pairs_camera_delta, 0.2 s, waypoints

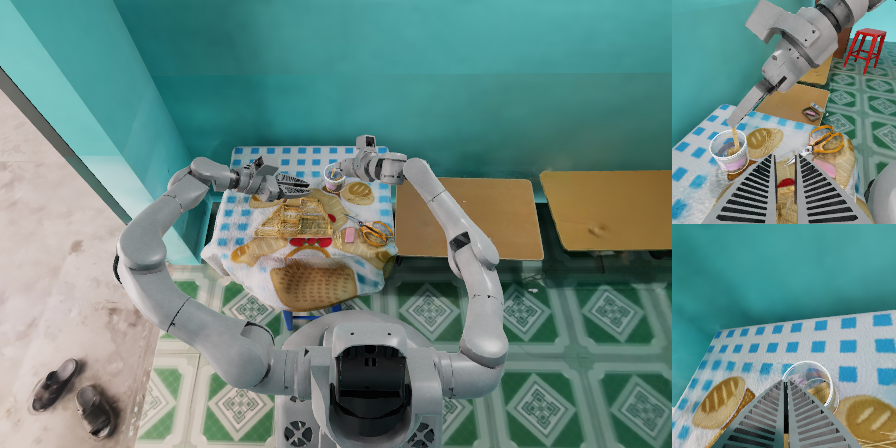R 5 -201 1415, -45 -14 88, 89 4 46, 0. L -94 -111 1290, 79 6 62, 32 81 -48, 21. Camera 1502, -2 -51 -86

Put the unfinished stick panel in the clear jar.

R: position x=-12 y=-22 z=+11 rotation rx=+0.0 ry=+2.1 rz=-1.2 grip=-1 | L: position x=-13 y=-3 z=-11 rotation rx=+0.0 ry=-0.2 rz=+0.0 grip=+1
